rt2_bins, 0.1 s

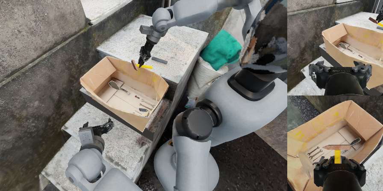R 508 117 376, 11 42 -90, 97 -24 1, 20. L 303 482 359, 77 -27 -57, -34 -94 -3, 102. Camera -69 449 988, 49 -30 -82, -54 -84 -1

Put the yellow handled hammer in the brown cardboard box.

0 123 138 111 131 131 122 255 128 128 128 128 128 128 0
